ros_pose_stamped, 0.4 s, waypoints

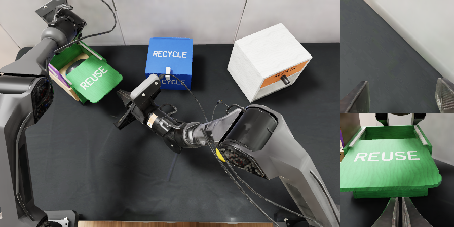R 376 158 89, 66 74 -15, 75 -67 0, 3. L 579 374 94, 43 49 -76, 75 -66 0, 56. Camera -1 -5 718, 44 3 -90, 0 -100 -3
right_pose: {position: {x: 0.3756, y: 0.1578, z: 0.0893}, orientation: {x: -0.692, y: -0.309, z: -0.596, w: 0.267}}
right_gripper: {position: 0.0028}
left_pose: {position: {x: 0.5794, y: 0.3736, z: 0.0939}, orientation: {x: -0.855, y: -0.385, z: -0.316, w: 0.143}}
left_gripper: {position: 0.0564}

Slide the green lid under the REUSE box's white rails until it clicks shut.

right_pose: {position: {x: 0.3922, y: 0.1804, z: 0.0865}, orientation: {x: -0.691, y: -0.314, z: -0.594, w: 0.266}}
right_gripper: {position: 0.0021}
left_pose: {position: {x: 0.5794, y: 0.3733, z: 0.0942}, orientation: {x: -0.855, y: -0.385, z: -0.317, w: 0.143}}
left_gripper: {position: 0.0565}
